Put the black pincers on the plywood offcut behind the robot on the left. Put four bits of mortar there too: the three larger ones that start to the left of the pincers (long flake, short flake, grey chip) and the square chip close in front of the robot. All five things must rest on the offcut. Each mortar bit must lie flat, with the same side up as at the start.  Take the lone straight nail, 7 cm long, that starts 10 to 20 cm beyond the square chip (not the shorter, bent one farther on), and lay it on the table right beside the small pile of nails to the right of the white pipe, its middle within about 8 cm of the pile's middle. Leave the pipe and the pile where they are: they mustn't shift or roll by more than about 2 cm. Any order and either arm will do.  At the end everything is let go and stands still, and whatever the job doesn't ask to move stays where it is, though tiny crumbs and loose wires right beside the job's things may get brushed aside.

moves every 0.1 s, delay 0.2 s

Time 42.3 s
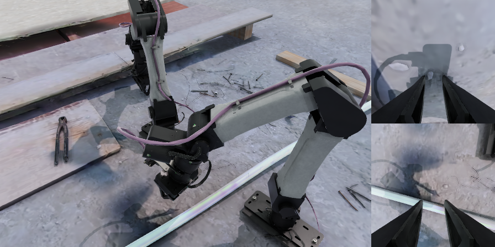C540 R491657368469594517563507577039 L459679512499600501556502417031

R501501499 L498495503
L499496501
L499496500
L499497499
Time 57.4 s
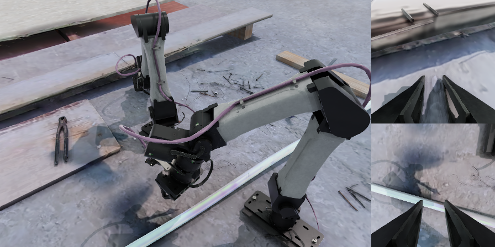C540 R492657367469594516563508577040 L456676531474554580595500531032

L502503499
L503506499499499499500
L503508498498499499500
L502511497497499499500
L500514495496499499500
L501517495495499499500
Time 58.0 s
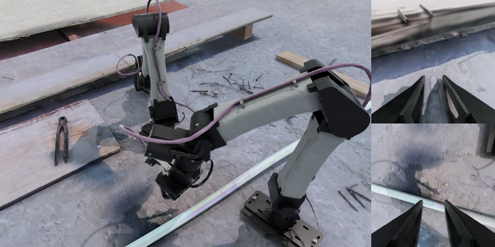C540 R492657367469594516563508577040 L457676531474554580595500531032

L501518494495499498500
L501518494495499498500
L501517494495499499495
L501518494495499498495
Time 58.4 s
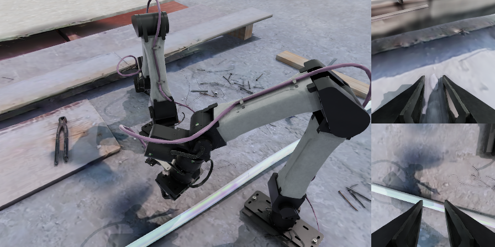C540 R492657367469594516563508577040 L457678530474555579595500532032

L502519493494500498493
L503520493494500498493
L503519493494500498493
L504518493494501498493
